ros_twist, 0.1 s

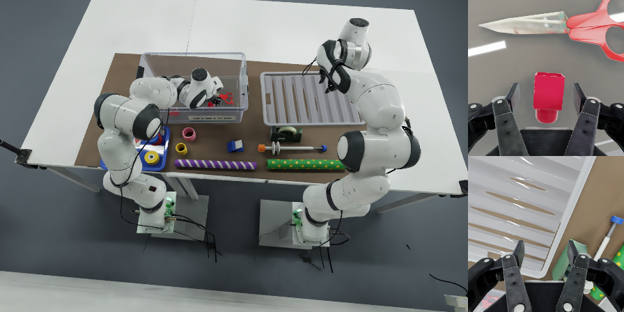R 555 -397 248, 0 1 -100, -91 -41 0, 59. L 568 175 25, 25 -5 -97, -19 -98 0, 65. Camera -240 -4 1171, 39 2 -92, 7 -100 1

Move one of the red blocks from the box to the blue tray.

right_twist: {linear: {x: 0.000, y: 0.000, z: 0.000}, angular: {x: 0.00, y: 0.00, z: 0.00}}
right_gripper: {position: 0.059}
left_twist: {linear: {x: 0.001, y: -0.004, z: -0.003}, angular: {x: 0.00, y: 0.00, z: 0.00}}
left_gripper: {position: 0.026}
